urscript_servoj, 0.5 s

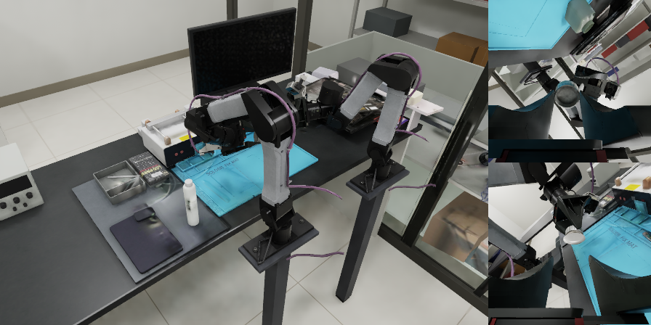R joints 18 88 21 74 -57 41, 249 14 185, 26 96 7, 81 -18 -56, 61. L joints 7 94 62 -57 57 -43, 274 107 168, 12 -83 -55, 71 -32 63, 41. Camera -489 728 846, 62 -47 -62, -60 -80 0
servoj([0.3163, 1.5296, 0.3657, 1.2968, -0.9938, 0.7094]) # right
rq_move(77) # right
servoj([0.1278, 1.6364, 1.0867, -0.9889, 0.9869, -0.7466]) # left
rq_move(133) # left

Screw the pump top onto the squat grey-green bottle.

rq_move(80) # right
servoj([0.1179, 1.6009, 1.0841, -0.9939, 1.0271, -0.8682]) # left
rq_move(255) # left
